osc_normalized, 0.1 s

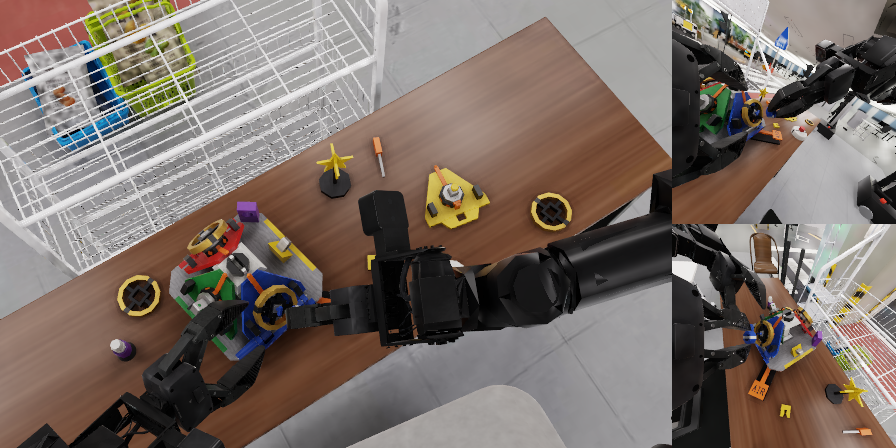R 358 -19 186, 40 46 -79, -22 -79 -57, 25. L 384 36 173, 28 -89 -35, -60 12 -79, 78. Camera 152 51 1089, 31 -18 -93, -51 -86 0

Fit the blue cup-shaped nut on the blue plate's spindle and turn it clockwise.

[0.006, 0.018, -0.004, 0.004, 0.003, 0.000, 0.81, 0.000, 0.000, 0.000, 0.000, 0.000, 0.000, -0.60]
